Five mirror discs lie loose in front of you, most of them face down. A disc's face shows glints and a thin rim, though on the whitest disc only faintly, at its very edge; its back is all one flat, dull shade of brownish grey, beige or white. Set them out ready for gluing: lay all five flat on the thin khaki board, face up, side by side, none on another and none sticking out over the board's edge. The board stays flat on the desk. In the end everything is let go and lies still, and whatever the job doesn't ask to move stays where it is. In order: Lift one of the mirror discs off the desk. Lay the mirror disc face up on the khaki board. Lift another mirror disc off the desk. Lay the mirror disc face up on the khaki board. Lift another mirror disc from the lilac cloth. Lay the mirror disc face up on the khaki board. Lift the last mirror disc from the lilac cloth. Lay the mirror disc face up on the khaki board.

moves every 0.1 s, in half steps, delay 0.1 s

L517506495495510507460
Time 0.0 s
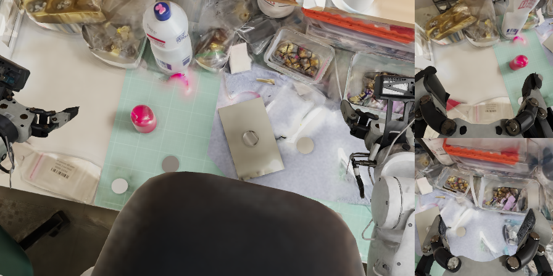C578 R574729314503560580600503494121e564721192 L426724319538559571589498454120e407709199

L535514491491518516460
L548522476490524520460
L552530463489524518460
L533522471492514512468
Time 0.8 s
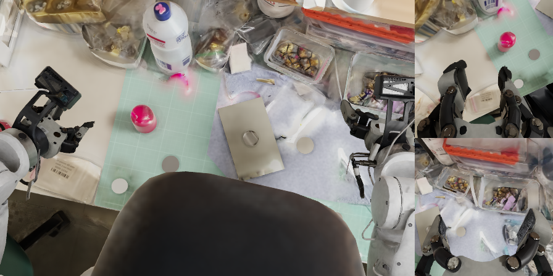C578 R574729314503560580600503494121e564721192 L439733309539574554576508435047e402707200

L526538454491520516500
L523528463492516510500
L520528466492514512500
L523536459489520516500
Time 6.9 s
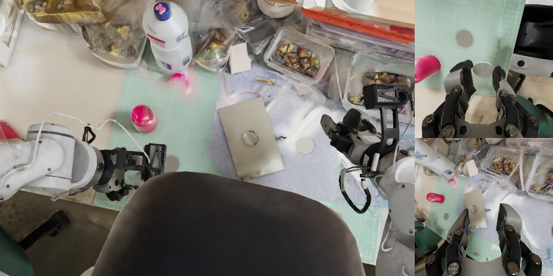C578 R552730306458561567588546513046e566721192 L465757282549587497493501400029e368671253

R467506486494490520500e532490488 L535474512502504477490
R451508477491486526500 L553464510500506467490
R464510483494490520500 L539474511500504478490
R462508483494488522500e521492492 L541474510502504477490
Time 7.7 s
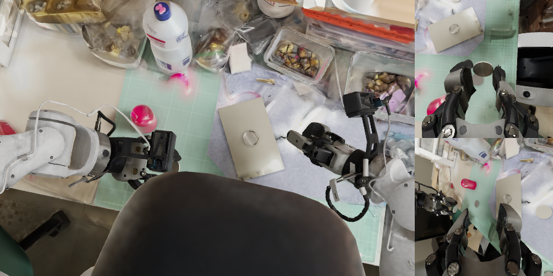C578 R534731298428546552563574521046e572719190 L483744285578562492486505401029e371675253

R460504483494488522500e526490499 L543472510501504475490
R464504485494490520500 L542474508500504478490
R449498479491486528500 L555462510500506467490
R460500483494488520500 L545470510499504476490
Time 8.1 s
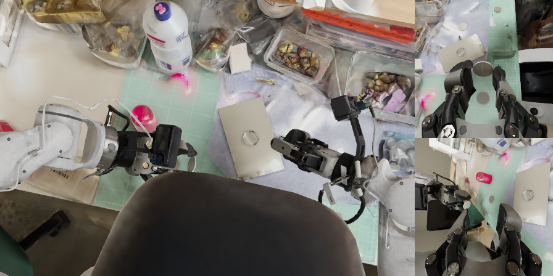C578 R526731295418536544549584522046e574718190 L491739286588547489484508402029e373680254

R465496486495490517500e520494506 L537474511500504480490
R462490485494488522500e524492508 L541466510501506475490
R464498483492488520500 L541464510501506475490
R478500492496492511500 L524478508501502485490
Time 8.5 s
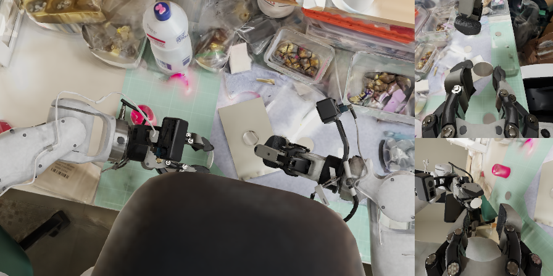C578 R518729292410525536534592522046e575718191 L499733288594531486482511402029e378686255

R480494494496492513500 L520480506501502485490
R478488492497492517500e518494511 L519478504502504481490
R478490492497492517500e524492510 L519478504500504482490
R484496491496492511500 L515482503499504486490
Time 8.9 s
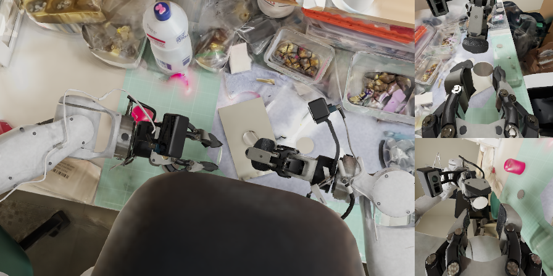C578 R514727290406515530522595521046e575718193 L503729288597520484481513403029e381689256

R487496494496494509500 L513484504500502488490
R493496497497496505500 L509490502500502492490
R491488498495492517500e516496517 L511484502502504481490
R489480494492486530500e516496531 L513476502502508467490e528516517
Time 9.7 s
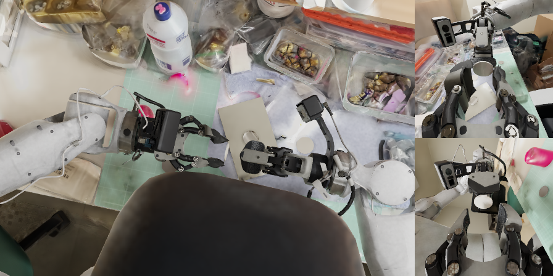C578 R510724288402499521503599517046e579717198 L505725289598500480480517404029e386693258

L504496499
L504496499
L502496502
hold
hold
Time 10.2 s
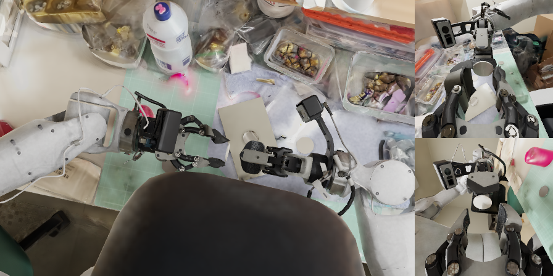C578 R510724288402499520503599517046e578717198 L506724289598500479479518404029e386693259

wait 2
R488498502
R476498503
R472498503
R474496503e512496508
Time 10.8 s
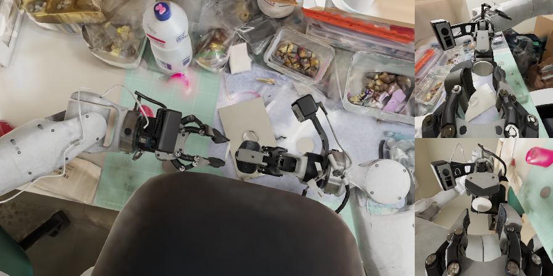C578 R507725289402500520503599517046e578718198 L506724289598500479479518404029e386693259

R482498503e518492509
R490500500
R496500501500500500469
R498498502500500500469
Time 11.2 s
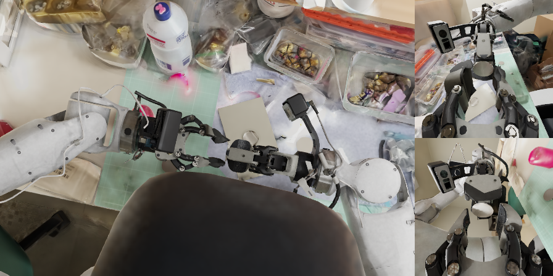C578 R504724289402499520503599517036e579717200 L506724289598500479479518404029e386693259

R500498502500500500480
R500500502500500500486
R500500500500500500486e515494503 Le497492507
R500500500500500500486e515492503 Le496490509
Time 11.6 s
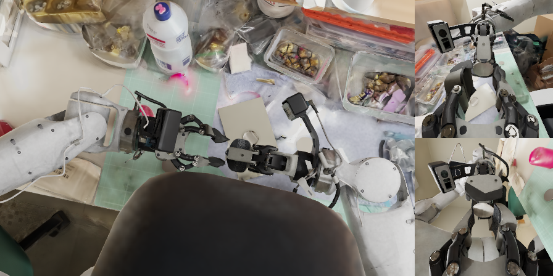C578 R504724289402499520503599517030e579717200 L506724289598500479480518404029e386693259

L500500498500500500518
L498500498500500500518
R502500500 L494500499500500500514
R506500499 L488502502
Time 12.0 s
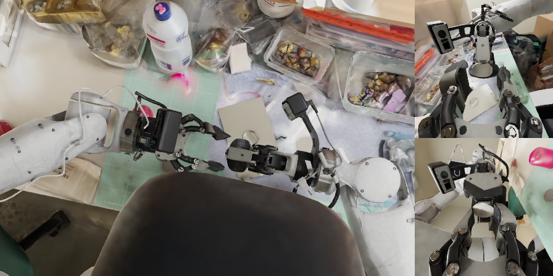C578 R504724289402499520503599517030e581716200 L506724289598499479480518404044e385692260

R519506502501498485490 L476506505503498514500
R528510507501494471490 L469510506503496528500
R533516522501492465490 L459518508504496532505
R533526532504492467490 L454524507506498531505
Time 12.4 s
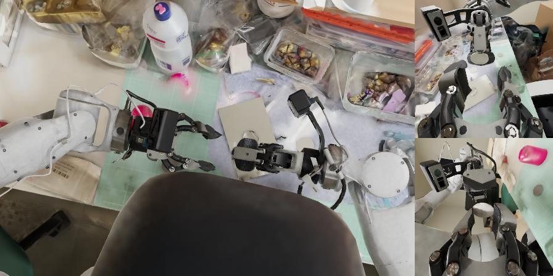C578 R508726290402512517515597517030e585714203 L501726290597512481479516404046e381687259

R530534541502492467490e532474559 L454536505505498534500
R527536544501492465490e531470563 L456538504505496534500
R523536546501492465490 L460542504505496534500
R521536545501492465490 L462544501504498532500
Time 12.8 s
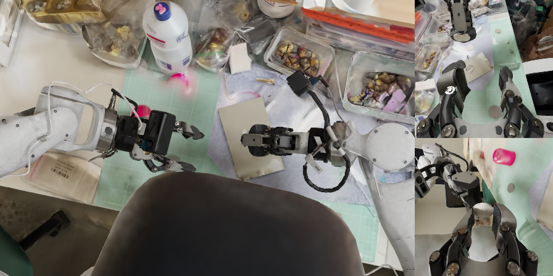C578 R514734299408538511539590519030e590709215 L491735291591539484477514404049e376680258

R517538546501494465490 L465544501504498532500
R515538546502494467490 L465548501505496534500
R512538542500492467490e504468564 L471544499504496532500
R514538542500492467490e505462566 L476542501504496532500
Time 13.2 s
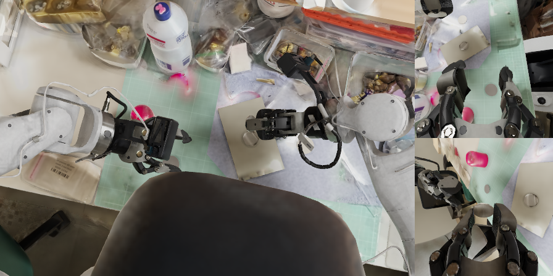C578 R517742306418556508556580522030e589706226 L485744291581557487476512404049e374678258

R516536540501492465490 L480538500504498532500
R513536534501492465490 L484534499502498532500
R508532529501492465490 L488532500502496532500
R507530527502492467490 L492530500504496532500
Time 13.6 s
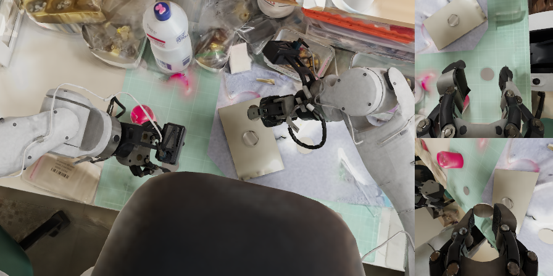C578 R519750313434575504573563525030e588700237 L480752291565575490476508403049e375678260

R506528521502492467490e489464549 L493526497504498532500
R506528519499492465490e489462549 L495524497504498532500
R507526517501492465490 L496520501504498532500
R507522515501492465490 L498520498504498532500
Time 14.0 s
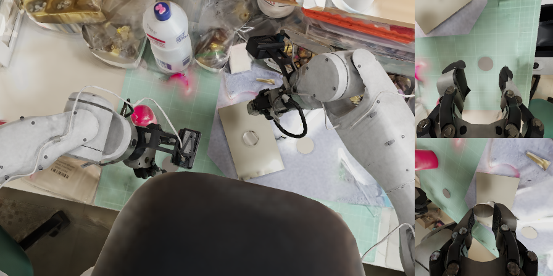C578 R521756317453588501585544530030e585695247 L478758291546589494476505403049e380682264

R506522509499492465490 L500518500504498532500
R504518509500492467490 L500516498502496532500
R503510506500496482490e492468530 L500510500501498518500
R503510506500496480490e492464530 L500508498501498518500
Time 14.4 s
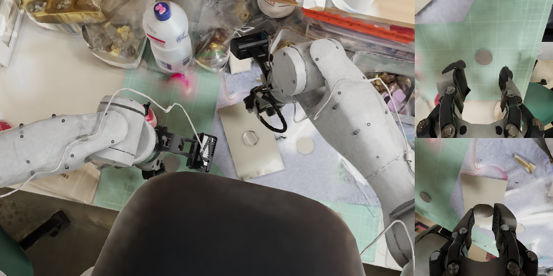C578 R521760319473596499590525534030e579691254 L478761291526597497477503403049e389686269

R514514508503494471490 L494512499503496526500
R505510503502494479490 L502508498501498518500
R504510501500494480490 L500508500502500520500e537490535
R509512504499496472490e467468531 L494512501503498528500e550486545
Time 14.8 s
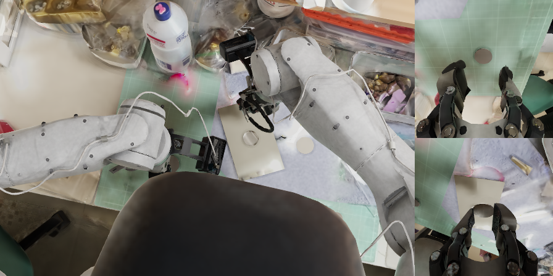C578 R522762320491600500592509538030e575685259 L477763291510599499479501402049e396688274

R500508502500496480490e473466530 L498508502504500522500
R505506507502496489490 L498504500502500510500
R509510504 L496502501
R504506501 L496502501e502474520
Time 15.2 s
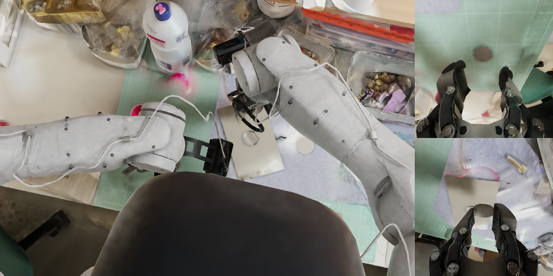C578 R522763320500600499592501540030e571682263 L477764291501600501478501402049e401687278

R504504501 L496502501e500474520
R504502501 L491500506
R504502499 L494500501
R504502499
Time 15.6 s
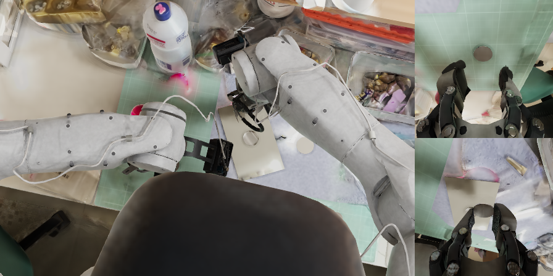C578 R522764320500600499592500540030e571682263 L477764291501600501478501402049e401684280

hold
hold
hold
hold
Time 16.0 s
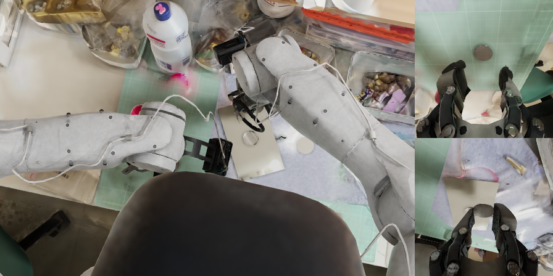C578 R522764320500600499592500540030e571682263 L477764291501600501479501402049e401684280

hold
hold
L500518500
L500534500
R498516500 L498544498
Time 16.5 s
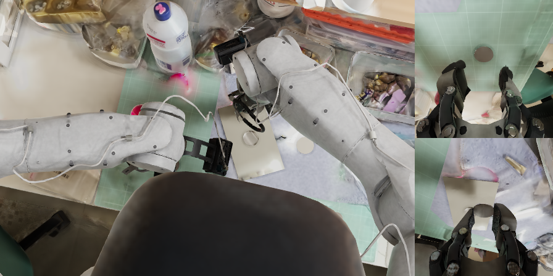C578 R523764320500600499592500540030e571682263 L477767292501600501479501402049e402684281

R498530502 L499544496e512498508
R500538498e489500504 L500538498e512494512
R500538498e489498504 L498532502
R505530503 L500522502
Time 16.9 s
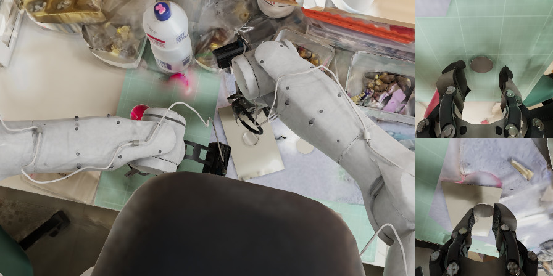C578 R522771320500600499592501540030e569683263 L477774292501600501479501402049e403685281

R502524502 L500516498
R500518498 L500508500498500500470
R500512498 L502504500498500500470e506488509
R500506500500500500514 L502502498498500500479e504486511
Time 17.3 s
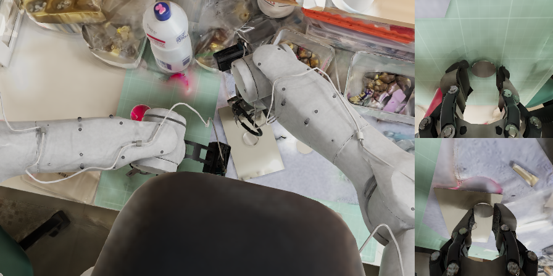C578 R522774320500600499592500540030e567684263 L477776292501600500479500402037e404685281

R500504500500500500509 L500502498500500500488
R500502500500500500506 L500500498500500500488
R500500500e501486506 L500498498500500500488
R500492500e505482507 L500492498
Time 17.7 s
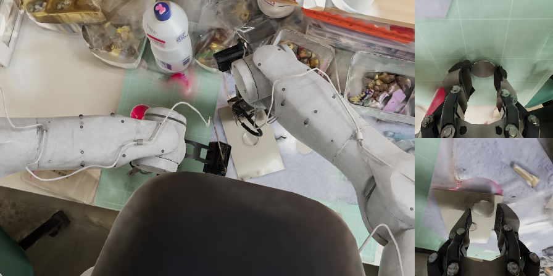C578 R522774320499600499592501540038e568684263 L477776292501600500479500402033e404683282

R505482505 L500486498e500482512
R498470498499504516500 L504472501499502484490e468472502
R497464493499508535500 L507460505498504468490
R498454490500512541500 L505452505497502462490
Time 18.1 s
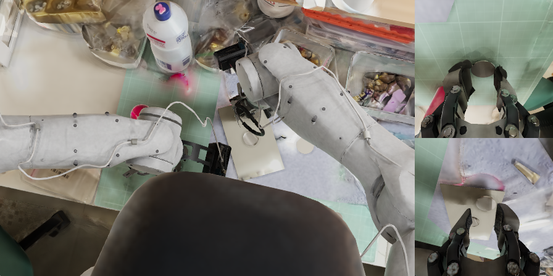C578 R522770320492600499592508539038e572682262 L478773291509600498478500402033e401680282

R494450481500510541500 L513446502497502462490
R487448474500508541512 L518446500496502460490
R488450472500510541512 L521446502496502460490
R488454468498510541508 L521450502497502462490
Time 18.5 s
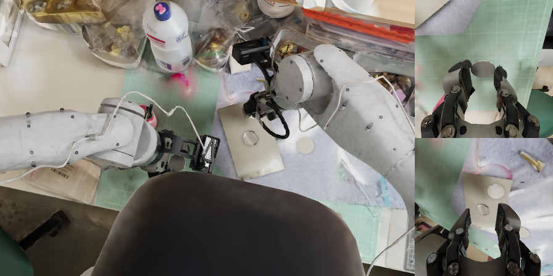C578 R520760316464593501588533533045e587683254 L481762291537593495476504403033e388675277

R487456464498510541500 L525450501497502462490
R486456462498510541500 L529452501495502462490
R486458460498510541500 L531454500495504462490
R488460458500510541500 L531456502497502462490e481508475
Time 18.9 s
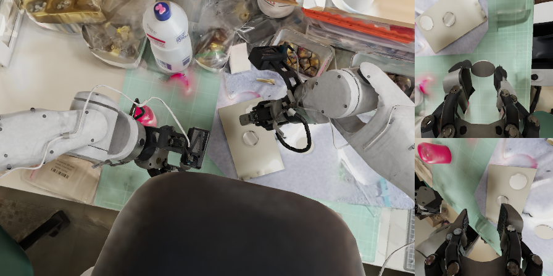C578 R518751310439579503577558527050e597685243 L488752290561579490476507403033e381672272

R487462456498510541500 L529456503497502462490e485512474
R487462456498508541500 L531456500495502462490
R486462458497508539500 L531458502495502462490
R486460458497510539500 L531458502497502462490
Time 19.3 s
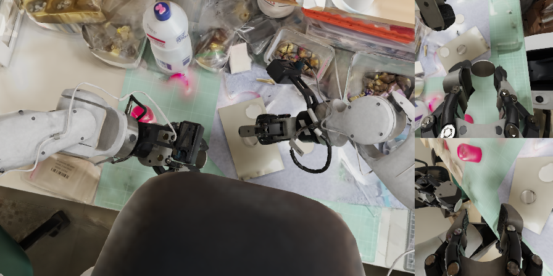C578 R515743302419559508559577524050e604688231 L495743289580558486476511404033e379674268

R486460458498510541500e514520438 L531458502497502462490
R488460460496510542500e511520441 L533456500494502460490
R488460460496510542500 L533456502495502462490
R491456465498510541500 L531456502497502462490
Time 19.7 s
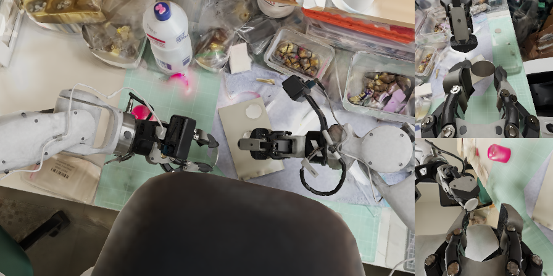C578 R512733293406530513532592520050e607691219 L502733289594530482477514404033e380677267

R492456467495510540500 L529452503496502460490
R494464479495510540500 L519462502495502462490
R495472485496508542500 L513472504495502462490
R499490496497506525500 L507488503498500478490e517530493
